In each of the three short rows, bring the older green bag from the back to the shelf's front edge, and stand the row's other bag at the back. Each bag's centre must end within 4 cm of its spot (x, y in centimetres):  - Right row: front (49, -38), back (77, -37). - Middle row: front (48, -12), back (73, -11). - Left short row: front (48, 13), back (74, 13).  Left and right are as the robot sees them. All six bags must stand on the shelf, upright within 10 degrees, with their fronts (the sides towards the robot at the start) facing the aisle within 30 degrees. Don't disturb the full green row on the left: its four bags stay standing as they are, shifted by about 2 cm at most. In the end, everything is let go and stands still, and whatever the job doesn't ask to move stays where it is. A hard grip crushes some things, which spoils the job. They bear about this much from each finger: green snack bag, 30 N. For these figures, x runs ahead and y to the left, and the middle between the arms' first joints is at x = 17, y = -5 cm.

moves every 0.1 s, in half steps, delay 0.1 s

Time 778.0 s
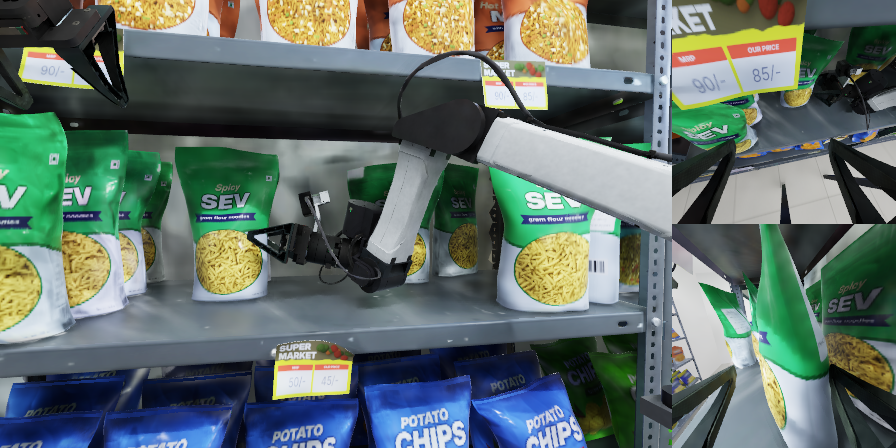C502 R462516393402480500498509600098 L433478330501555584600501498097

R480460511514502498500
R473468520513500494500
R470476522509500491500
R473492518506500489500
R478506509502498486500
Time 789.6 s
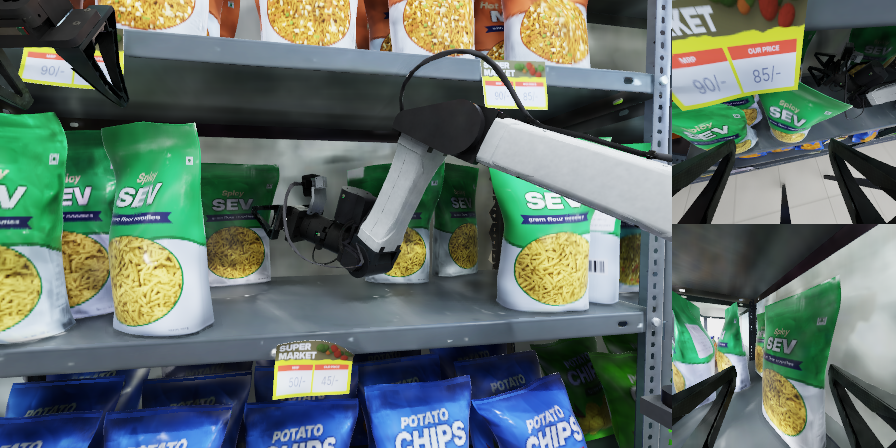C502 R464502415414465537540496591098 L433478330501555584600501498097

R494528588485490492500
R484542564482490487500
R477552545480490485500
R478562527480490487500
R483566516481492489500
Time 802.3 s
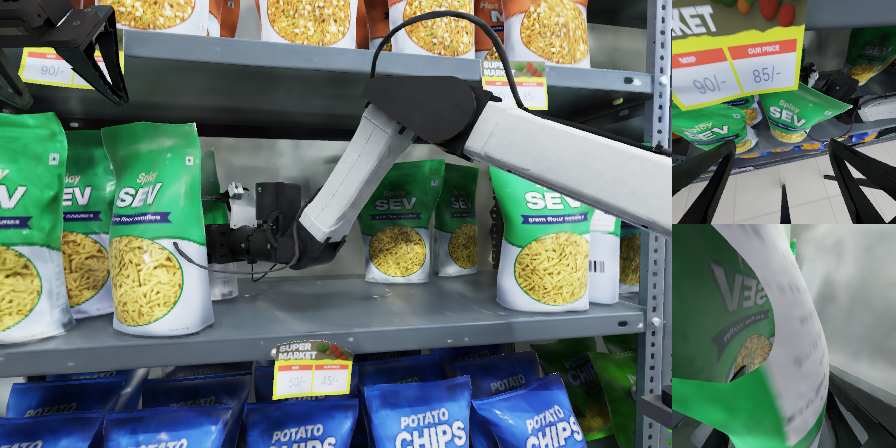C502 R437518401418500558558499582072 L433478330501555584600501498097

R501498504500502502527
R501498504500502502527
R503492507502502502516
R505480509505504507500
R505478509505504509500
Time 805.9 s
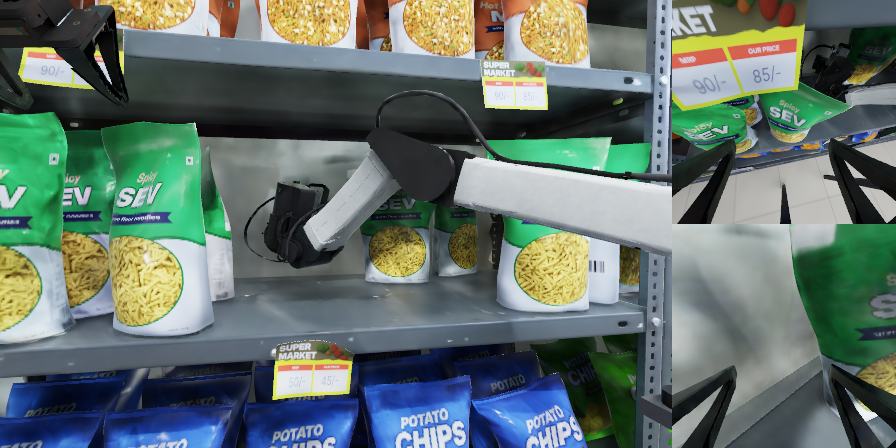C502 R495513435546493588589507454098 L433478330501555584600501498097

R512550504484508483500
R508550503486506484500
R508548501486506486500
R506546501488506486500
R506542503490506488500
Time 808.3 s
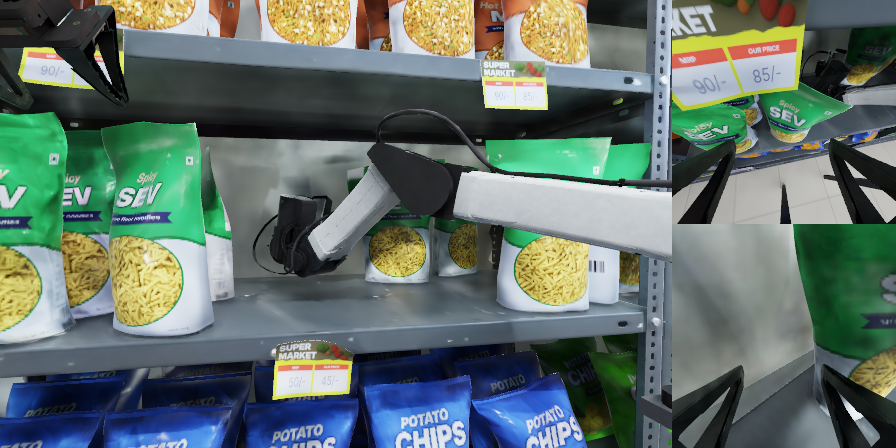C502 R499520437551496586586497449080 L433478330501555584600501498097

R509502509500506500490
R525508522500508498490
R541512535500512498490
R553524539497510493490
R557536535495508491490
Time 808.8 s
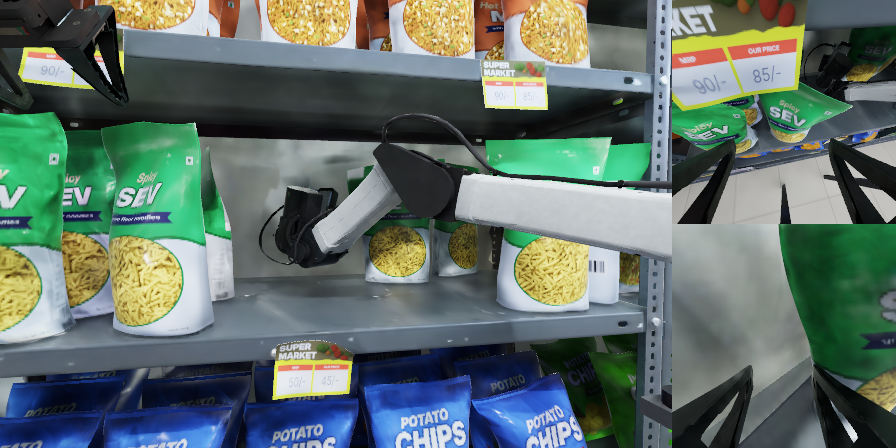C502 R505515442556494583583502444059 L433478330501555584600501498097

R554538517494504489490
R548538502496500489490
R546520489499496494490
R543472486510494502490
R544436489519494509490
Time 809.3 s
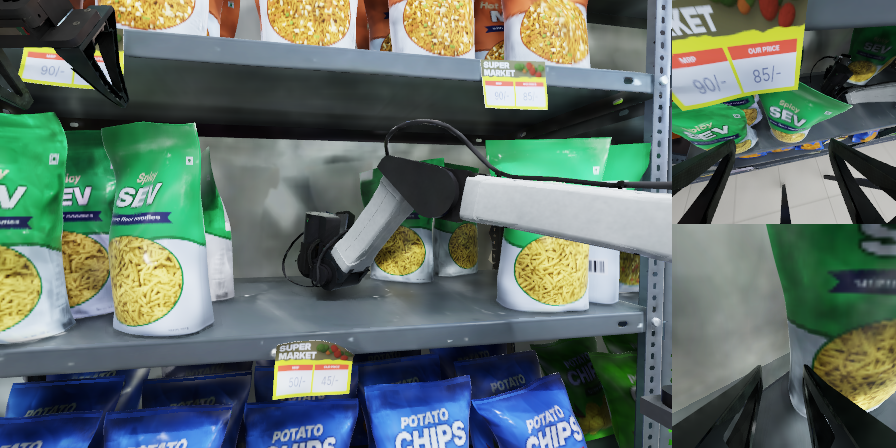C502 R515529442559497581580488442042 L433478330501555584600501498097

R544424491522496514490
R533436495519496511490
R531450497517496509490
R525456498515496506490
R525460496514496504490
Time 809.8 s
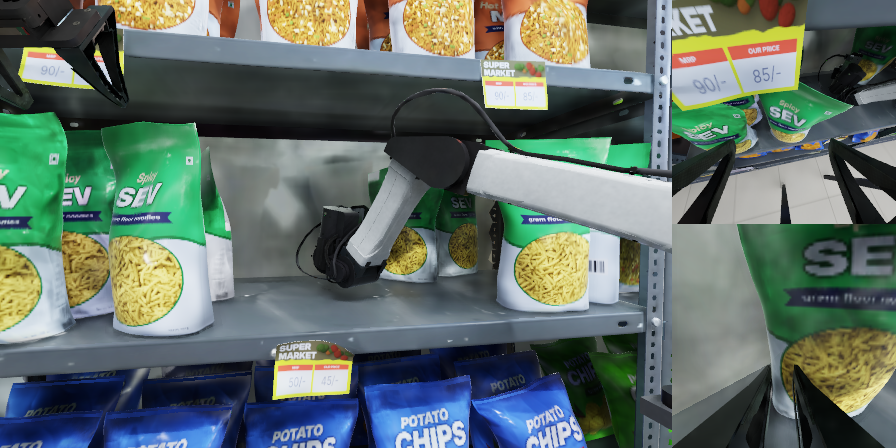C502 R523525439558495581581492442021 L433478330501555584600501498097

R525458498512498504490
R518458501511498506492
R518458501511498506494
R516458501511498506495
R518458499511498506495
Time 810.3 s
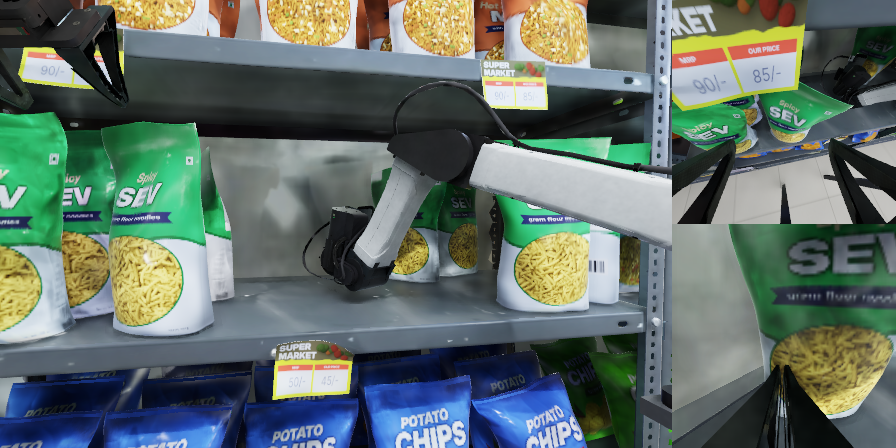C502 R527525438558494581581492442002 L433478330501555584600501498097

R520458499511498506500
R516460501511498506500
R512460504511498506500
R505460505511498506500
R503462505511496506505
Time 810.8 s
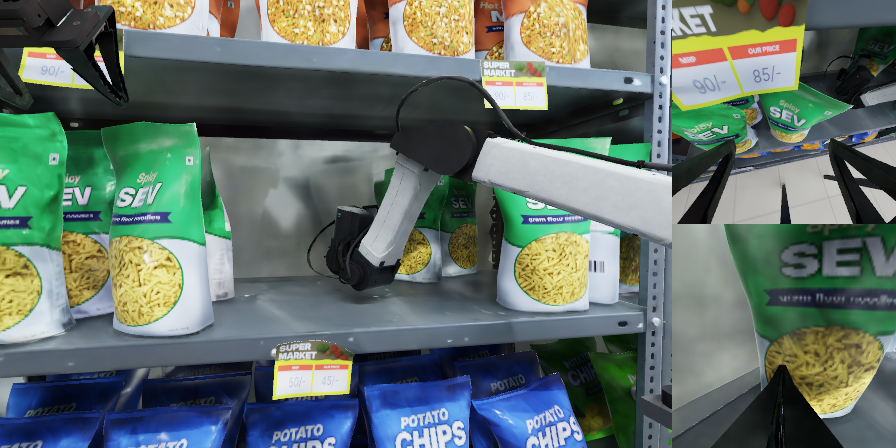C502 R529525437558494581581492442000 L433478330501555584600501498097

R503462505511496506500
R503462505511496506500
R501464504510498504500
R500474502508498503500
R498488502
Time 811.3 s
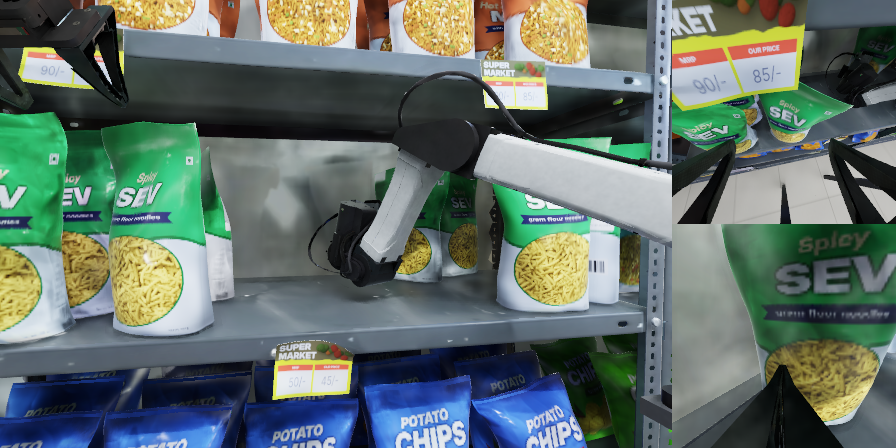C502 R529521437558492581581497442000 L433478330501555584600501498097

hold
R496502501
R496502501
R496502499
R496504499
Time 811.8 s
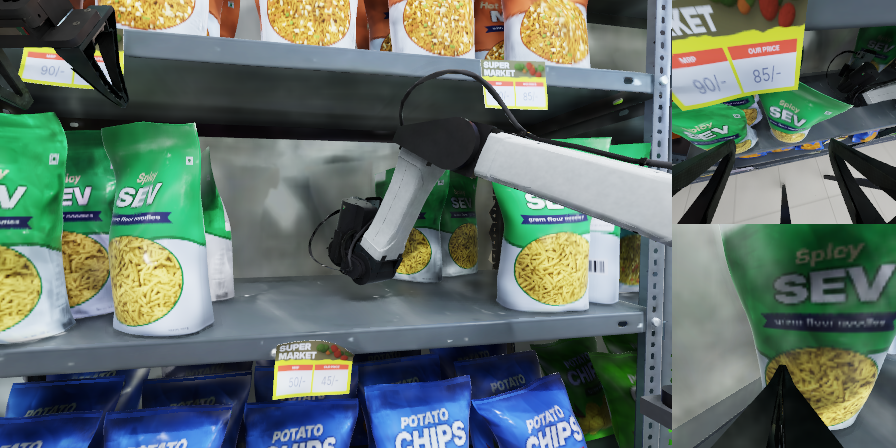C502 R530520438557491582582498442000 L433478330501555584600501498097

R498504500
R498504500
R498504500
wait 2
R484502487
R469502477
R450500456496498501500
R433500437
R417498412495488503500
R413492397495480503500
R425488395497470506500
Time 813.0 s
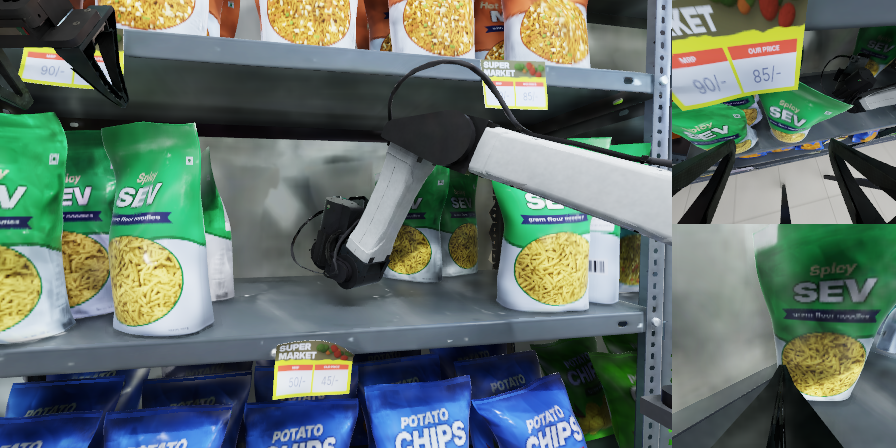C502 R516520426549493587587492451000 L433478330501555584600501498097

R432480404502464511500
R442484418502458511500
R442488428502452511500
R442492432502448511500
R440492434500446510500
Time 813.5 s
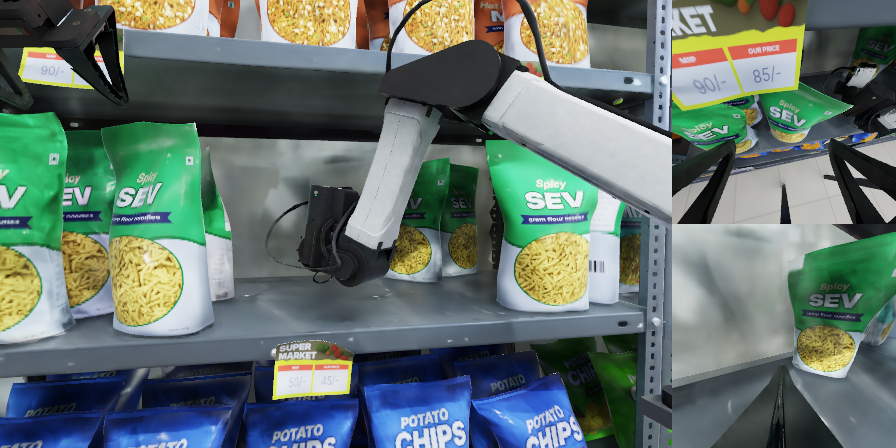C502 R505517409524495597597493476000 L433478330501555584600501498097

R438490433500444510500
R438488432500444510500
R438488432500444510500
R440486430500444510500
R441484426500444512500
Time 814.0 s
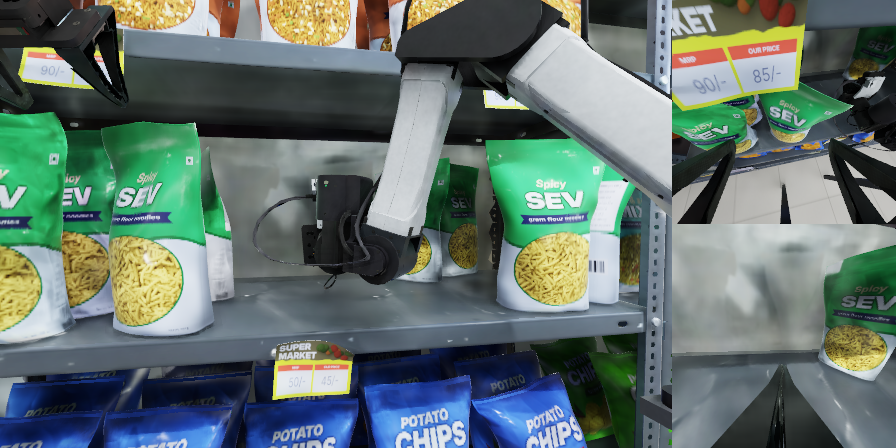C502 R496517398493498600599492506000 L433478330501555584600501498097

R443480424500444512500
R441478422500442512500
R441478422500442512500
R444478420498442512500
R444478416498442512500
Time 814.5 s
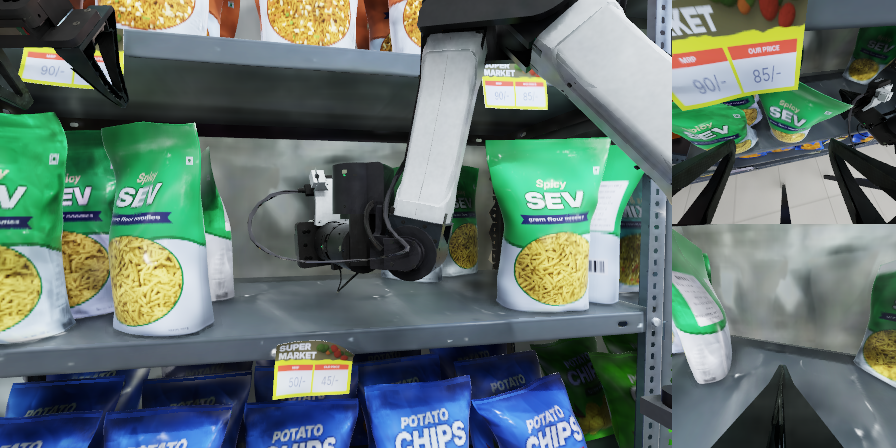C502 R487516385460501591591493540000 L433478330501555584600501498097

R445478412498442512500
R443478412498442512500
R443478410498442512500
R445478410498442512500
R445478410500444512500
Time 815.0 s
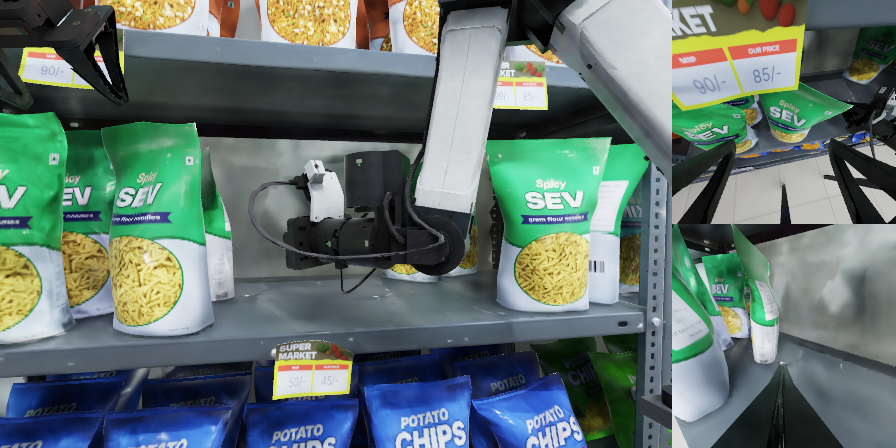C502 R478515371431503572572495570000 L433478330501555584600501498097

R445480412500446512500
R447480423500452512500
R450482431498456512500
R455482448498466510500
R458482459498474510500
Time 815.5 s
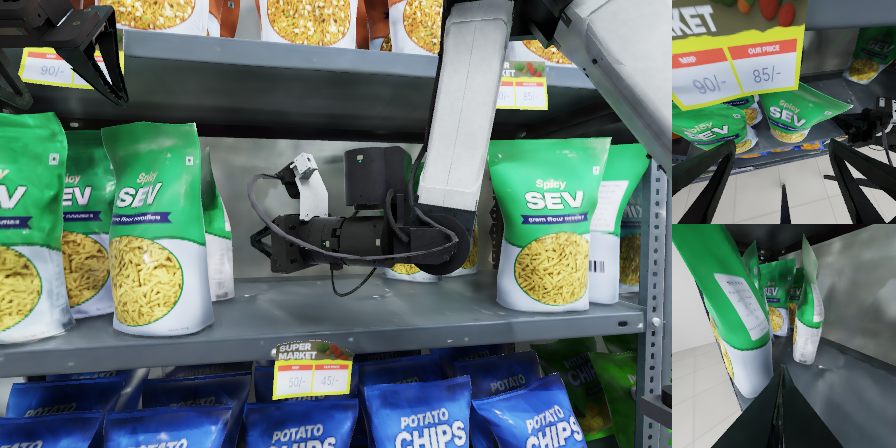C502 R469515357411502546546497589000 L433478330501555584600501498097

R468484473498482510500
R476492482499490508500
R485498490497494506500
R487500494497498506500
R488500496497498506500
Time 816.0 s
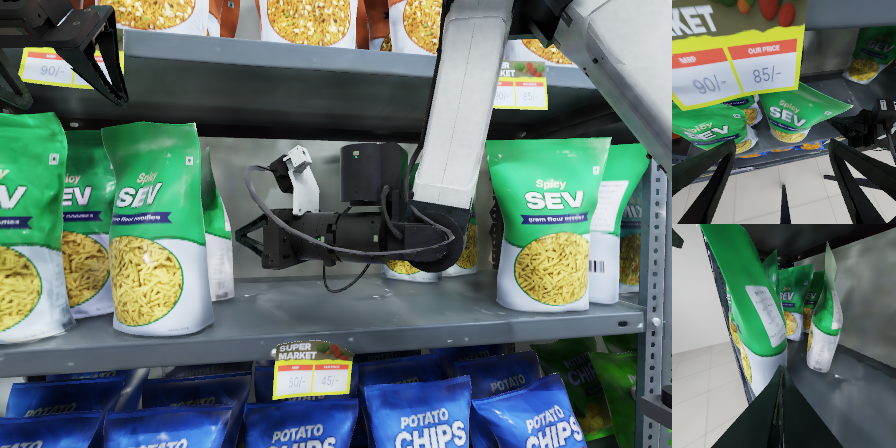C502 R466513354408500540540497592000 L433478330501555584600501498097

R488500496
R490502496
R494506499
R498508500
R502504502
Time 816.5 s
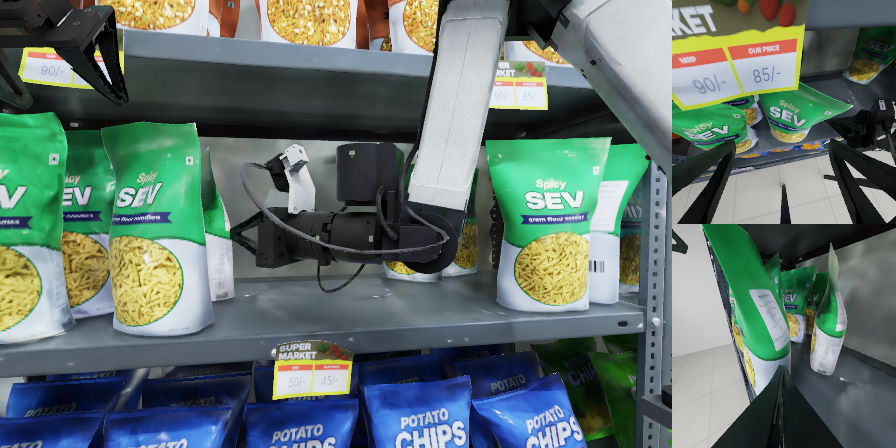C502 R464513354408499539539500592000 L433478330501555584600501498097

hold
R502496502
hold
hold
hold
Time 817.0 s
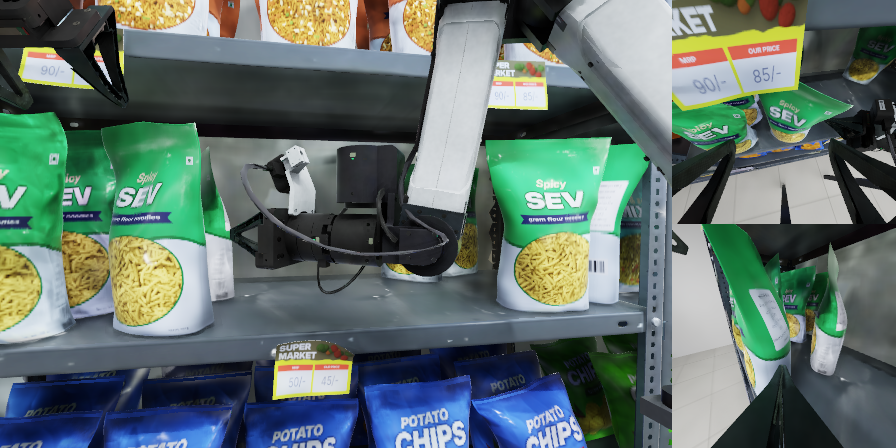C502 R464512354408498539539500592000 L433478330501555584600501498097

hold
R496502499500500498540
R492504499500500498540
R488504498500498498540
R486506496500498498540
R485510494500496498540
R485512492501496496530
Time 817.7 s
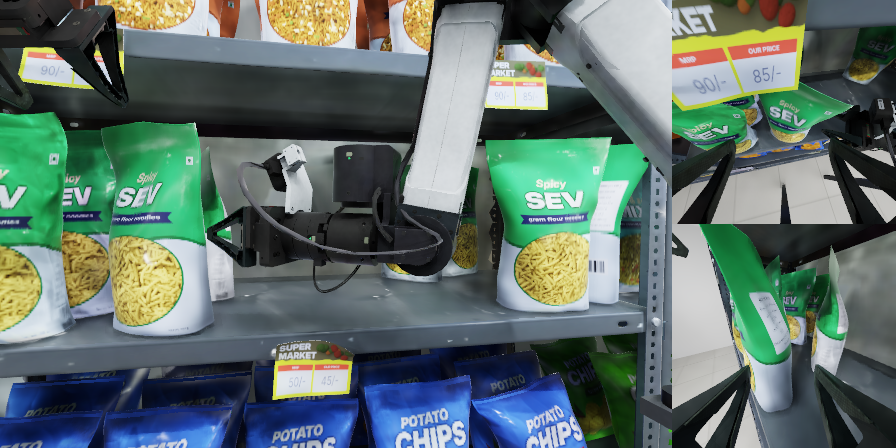C502 R463512354408497538538500592076 L433478330501555584600501498097

R485510492499494496515
R485508492500494498506
R462512494499492496500
R442520493499490496500
R432524497499490494500
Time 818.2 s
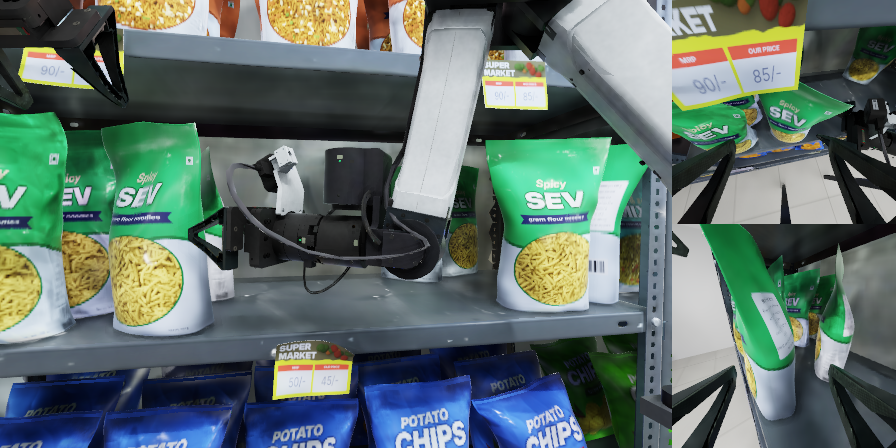C502 R459511354407495537537500593098 L433478330501555584600501498097

R435534502498492489500
R444542507496494487500
R450546508496496485500
R457546505494496485500
R461546506494498485500
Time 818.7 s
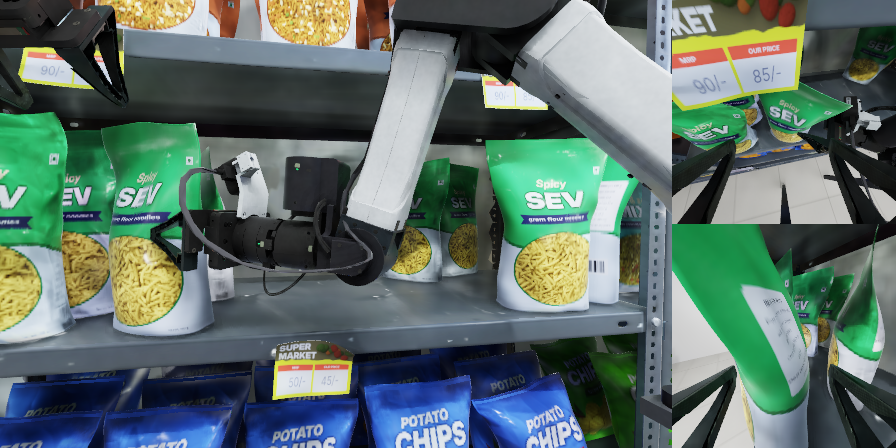C502 R446512356406492533534499594098 L433478330501555584600501498097

R475542506496498485500
R487538506496500487500
R497534504496500487500
R499532504496500487500
R499532504496500487500
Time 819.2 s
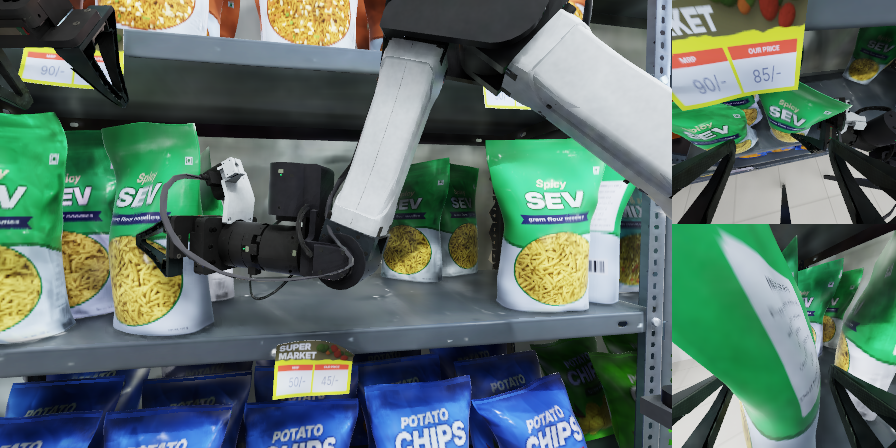C502 R443513356406493533533499595098 L433478330501555584600501498097

R499532504496500487500
R499528504496500489500
R499520504497500491500
R500512502
hold
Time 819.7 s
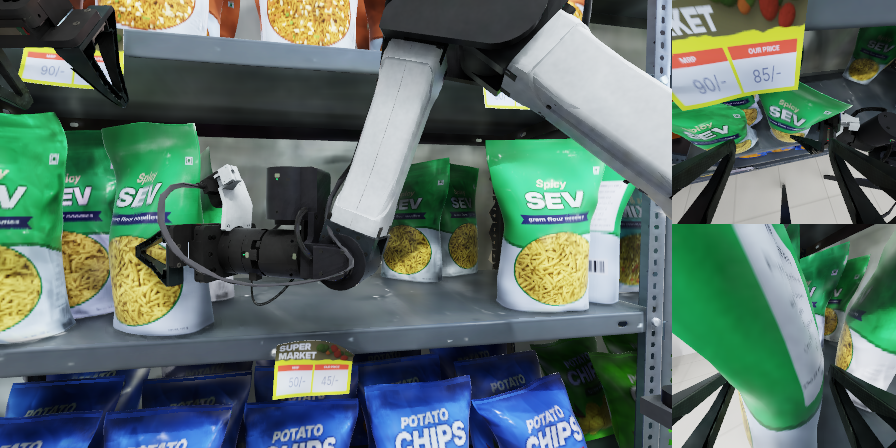C502 R443517356405499532532500595098 L433478330501555584600501498097

hold
R500498500502500502495
R500496500502500502495
R500496500502502502490
R502496502502502502490
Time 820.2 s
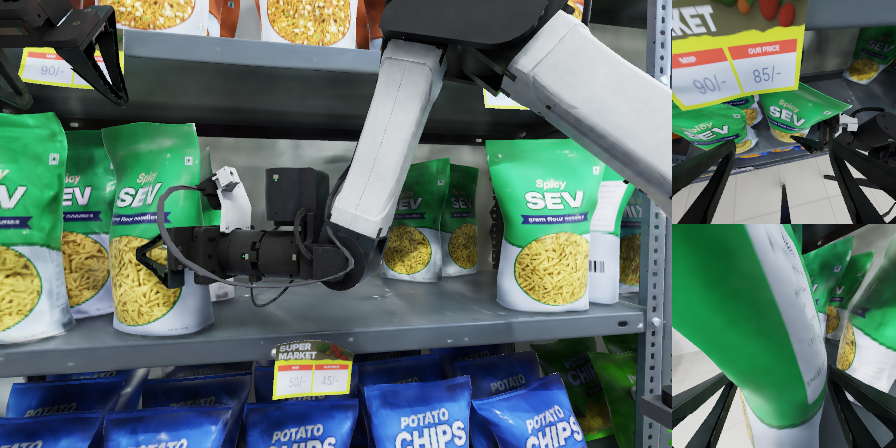C502 R443518355405500531531500595091 L433478330501555584600501498097

R501496504502502502490
R503496505502504502490
R502496502502502502490
R502496502500502502490
R503496505500502502490
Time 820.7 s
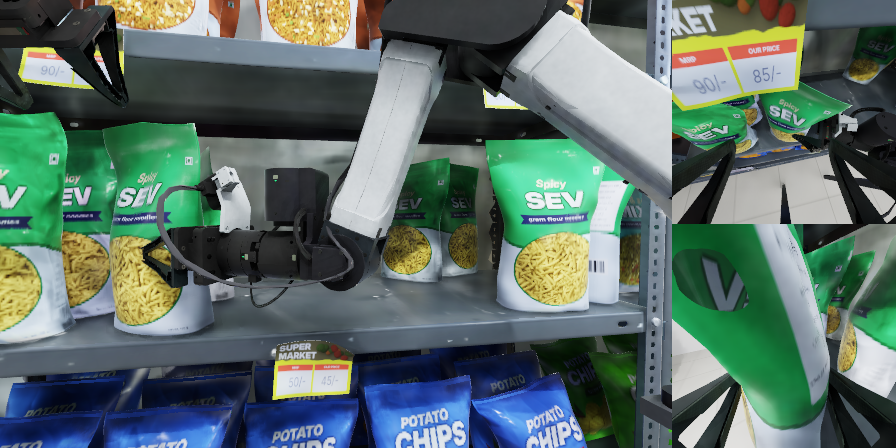C502 R442518355405500531531500595082 L432478330501555584600501498097

R502496502500502502495
R502496502500502500495
R502496502500502500495
R502496502500502500505
R502496502
R502496502
R502496502
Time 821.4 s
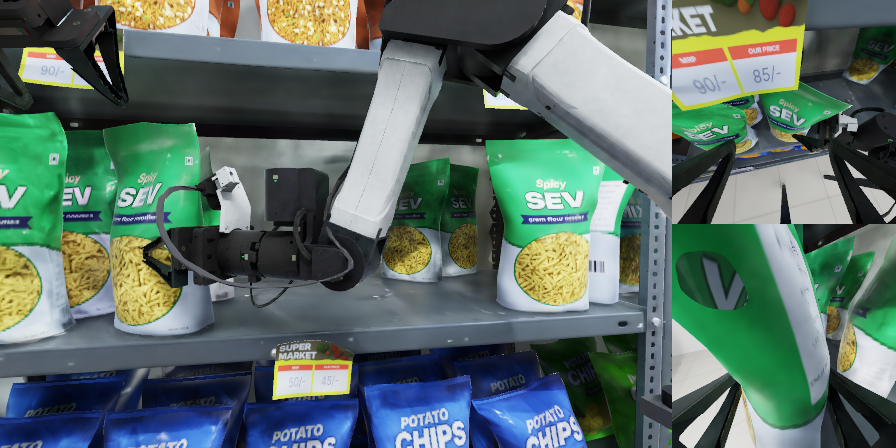C502 R442518355405500531531500595082 L432478330501555584600501498097

hold
R514494500500502500500
R526492502500504500500
R550488504500506500500
R568486505500508500500
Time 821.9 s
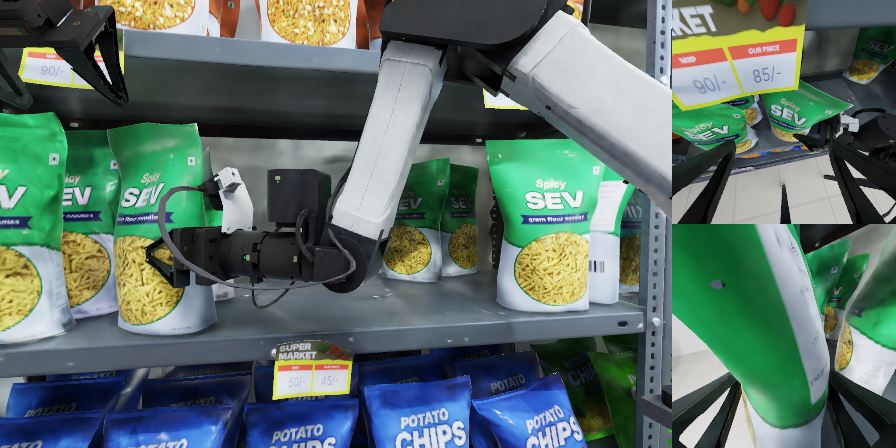C502 R445518356406499534534500594082 L432478330501555584600501498097

R589486514500514498500
R602484522500520498500
R608484533500530498500
R607484541500538500500
R588484548502540500500
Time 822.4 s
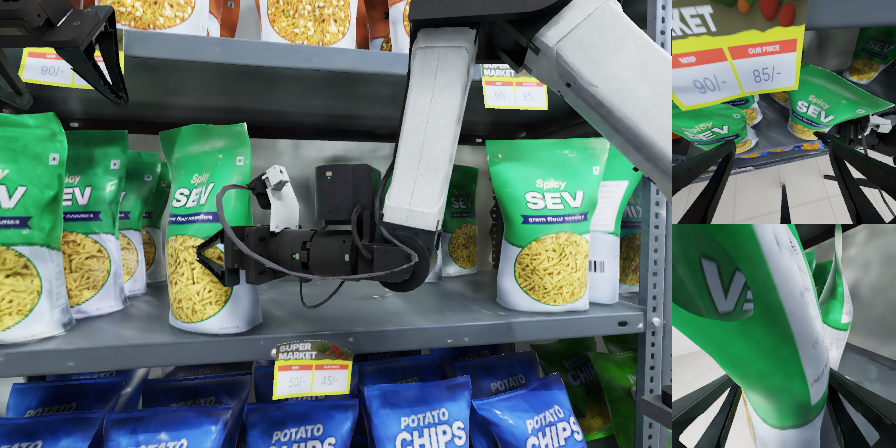C502 R461518357410501543543500590082 L432478330501555584600501498097

R571484554502538500500
R555484563502540500500
R549484573502542500500
R540484593504544501500
R529484614504546501500
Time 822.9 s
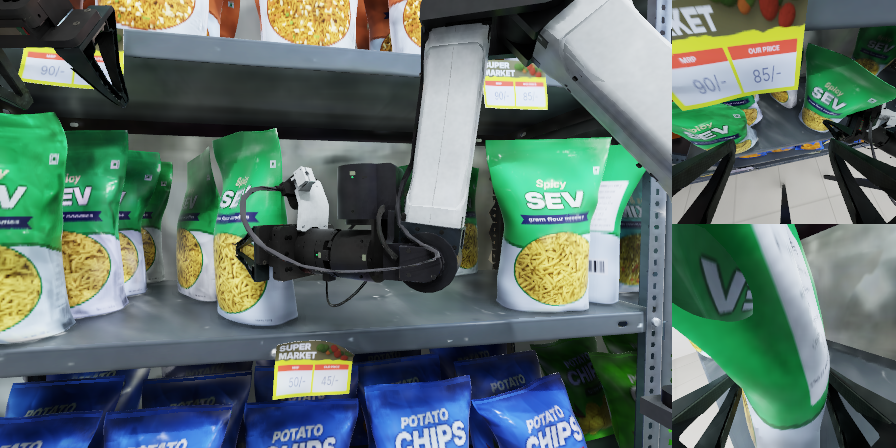C502 R472518367423501564564500577082 L432478330501555584600501498097

R510484629506540503500
R493484633507532505500
R479484620509518506500
R469484608509506506500
R462484597510494504500
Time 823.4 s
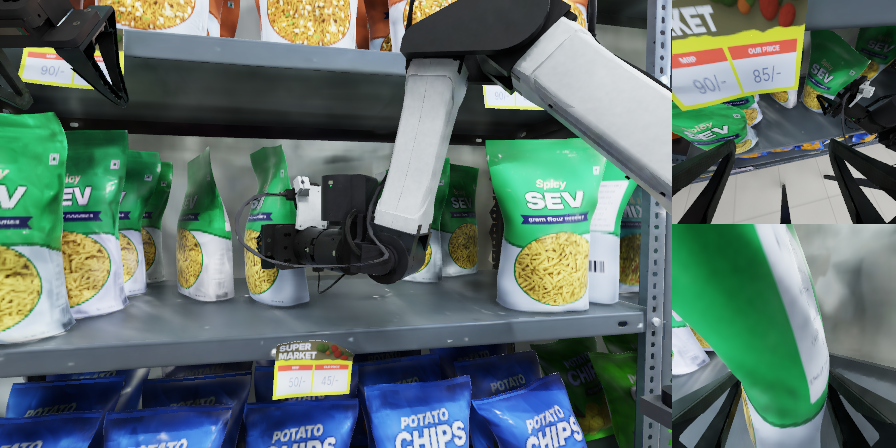C502 R473518393441498580580500559082 L432478330501555584600501498097

R455484590510484504500
R447486579508472503500
R440486570506464503500
R436488557504454501500
R436488549504448501500
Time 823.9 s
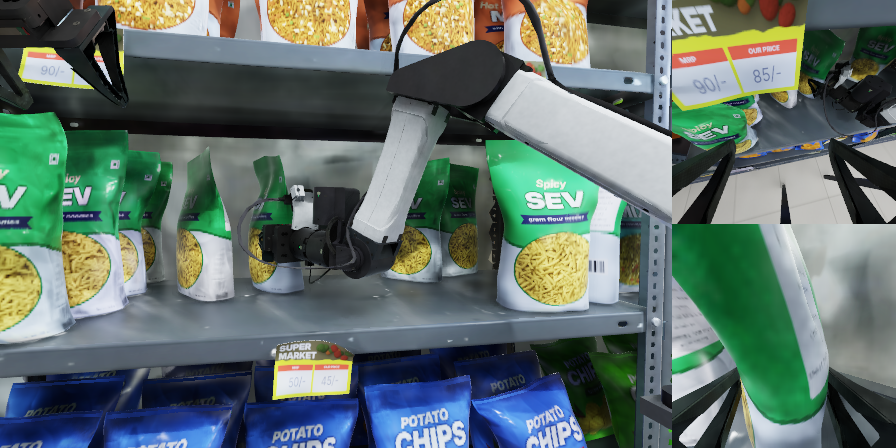C502 R468518411438495578579500562082 L432478330501555584600501498097

R436488536502442500500
R437488527502438500500
R444488511502438500500
R447490500502438502500
R453490489500438500500
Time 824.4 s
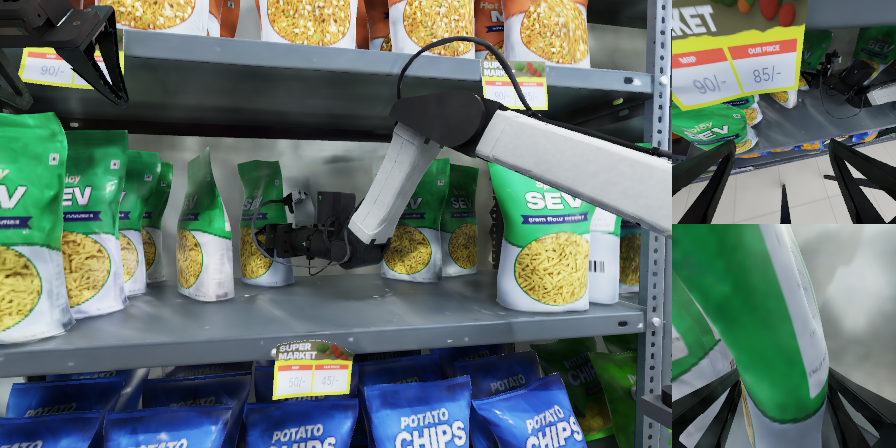C502 R461518425420494560560500580082 L432478330501555584600501498097

R456490483500436500500
R461494478498438498500
R466496472498440498500
R469498467498444498500
R471500463496446497500
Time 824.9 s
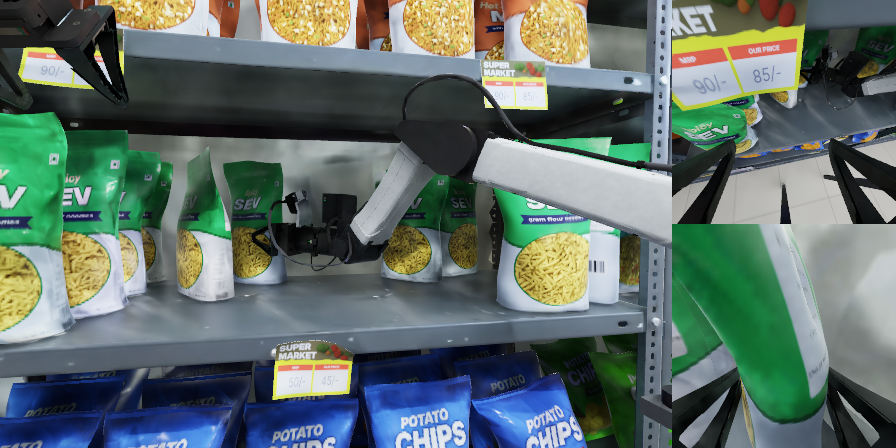C502 R457518428408495538538500592082 L432478330501555584600501498097

R476502462496452497500
R478502460496458497500
R482502461496466497500
R484502463496472497500
R487502470496476499500
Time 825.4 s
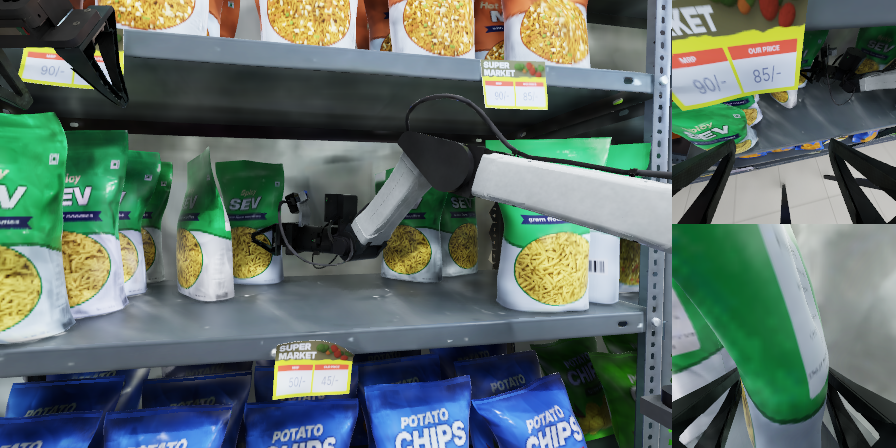C502 R456518427403495525525500597082 L432478330501555584600501498097

R488502472496478499500
R490502474498480500500
R492502476496484499500
R495502481496488499500
R496502487498492500500
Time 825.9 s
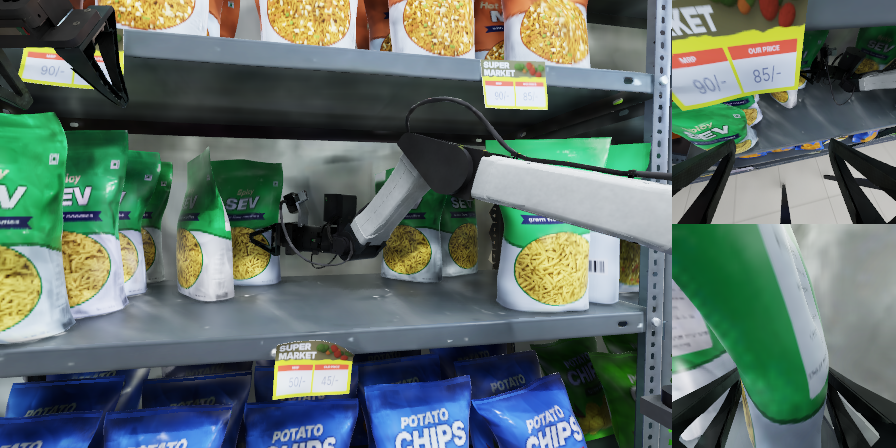C502 R455518425402495519519500598082 L432478330501555584600501498097

R497502491
R499502496
hold
hold
hold
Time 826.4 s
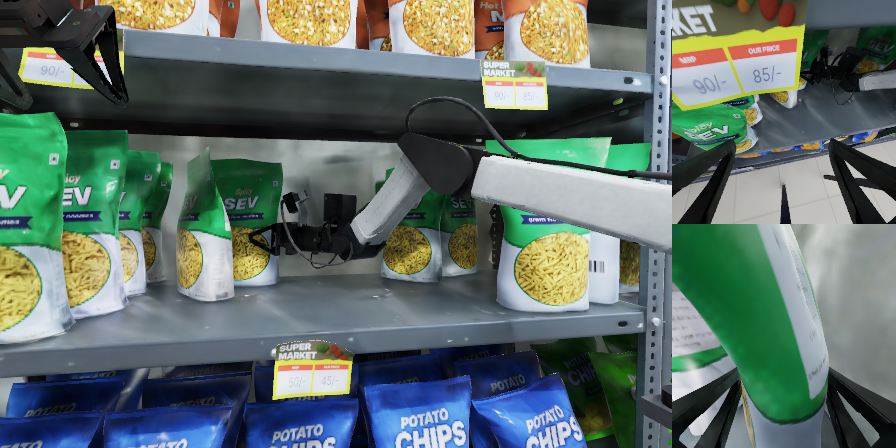C502 R454518423401496516516501599082 L432478330501555584600501498097

R500502502500502500517
R500502502500502500517
R500502502500502500511
hold
hold
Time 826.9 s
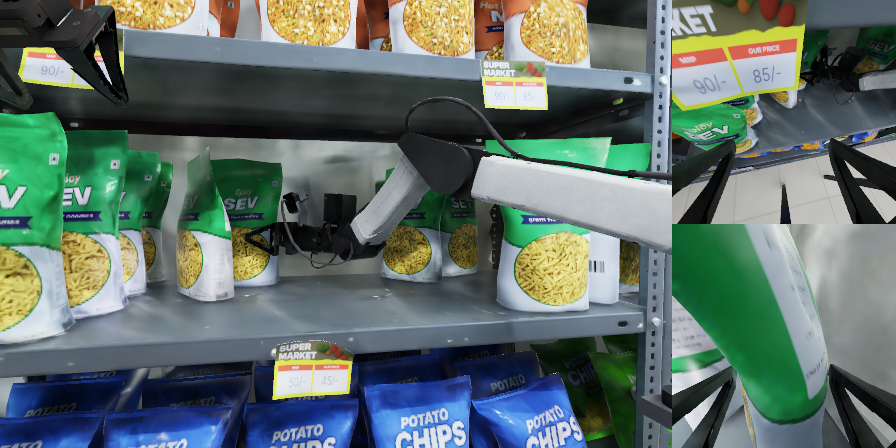C502 R454518423401496516516502599098 L432478330501555584600501498097

hold
R504486501
R510468500502502502500
R517452505501502504500
R525436510503502507500
R531416521505502509500
R534400528507500509500
R538388540509500509500
R540378553510502512500
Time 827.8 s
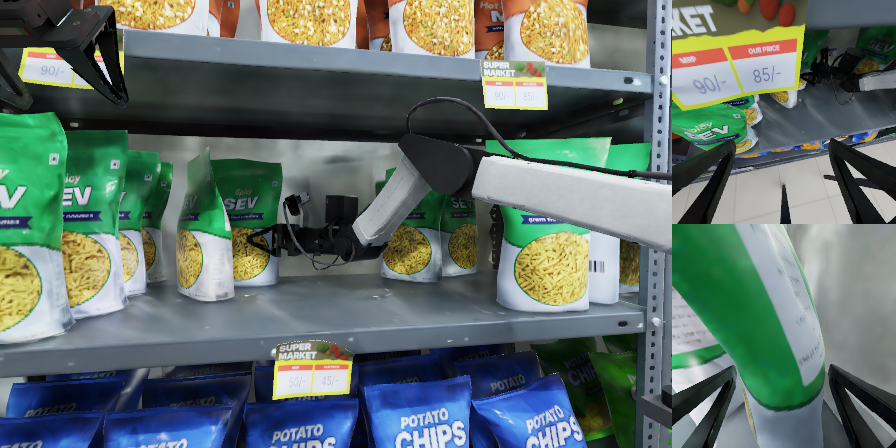C502 R456518424401496515515505599098 L432478330501555584600501498097

R533384560509502509500
R528408565505502507500
R525448561
R522504554488504496500
R524548542481504491500
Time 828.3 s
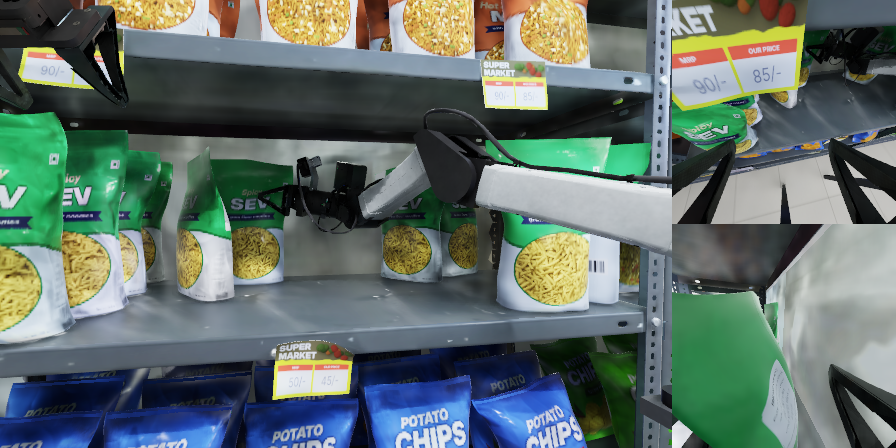C502 R459494433402484513514493599098 L432478330501555584600501498097

R527558535479504491500
R535552524481504493500
R544544517485504496500
R560544505488508500500
R572506495496512510500
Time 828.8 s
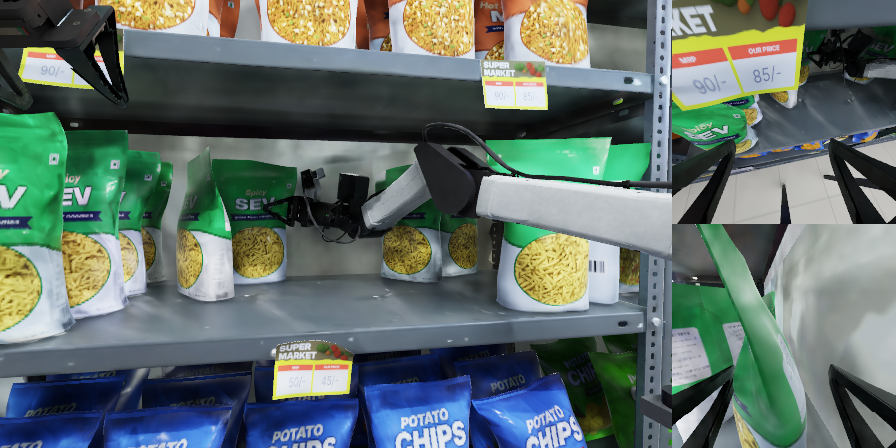C502 R462509434401490513513504599098 L432478330501555584600501498097

R562464481510526524500
R539422470525538536500
R516410462532550539500
R495414455533554538500
R490420450530558529500
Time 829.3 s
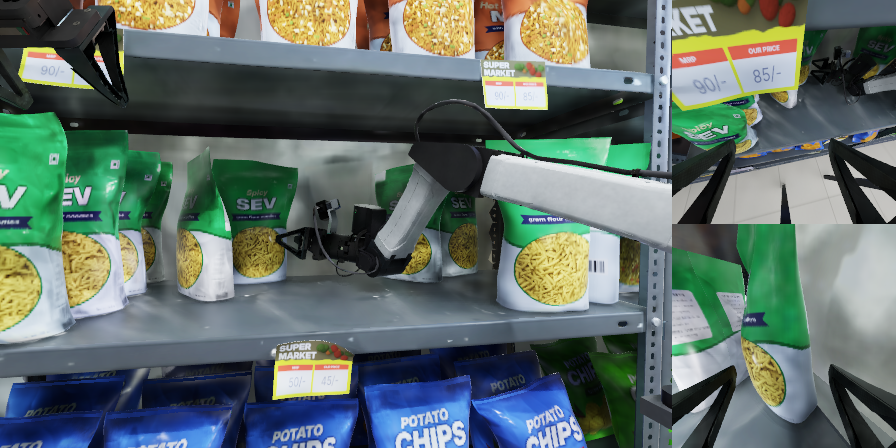C502 R468521427406484531530508595098 L432478330501555584600501498097

R497422455527560522500
R516418462524558516500
R525414468522554512500
R540414462517554505500
R553418460514554502500
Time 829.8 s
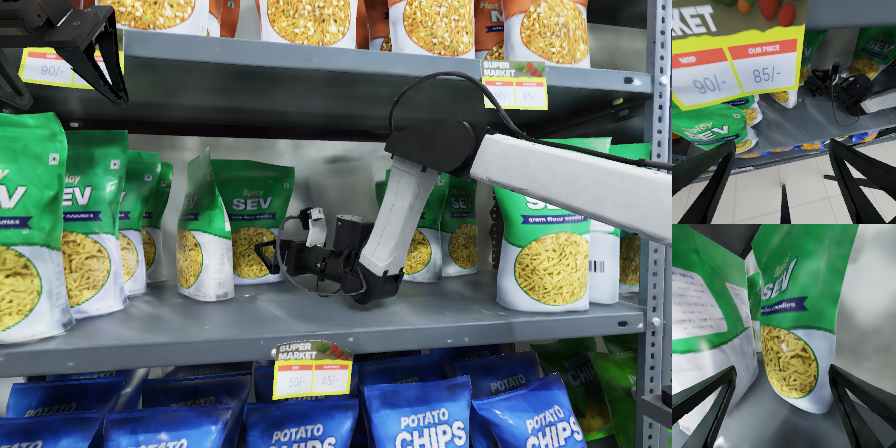C502 R465523414418482554554504584098 L432478330501555584600501498097

R577420445509556497500
R593422434505556495500
R608422432501554492500
R615418437499550494500
R629418441499546496500
